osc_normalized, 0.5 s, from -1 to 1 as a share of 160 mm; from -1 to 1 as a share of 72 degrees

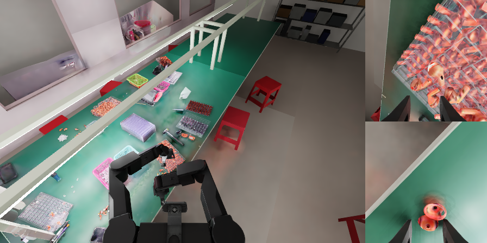R 315 108 13, 0 0 -100, -22 97 0, 28. L 560 47 83, 8 -52 -85, 17 85 -50, 27. Camera -76 -22 1215, 66 -1 -75, 1 -100 1

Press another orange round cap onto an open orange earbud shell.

[-0.001, -0.002, -0.001, 0.006, -0.006, 0.001, 0.67, 0.000, 0.000, 0.000, 0.000, 0.000, 0.000, 0.67]
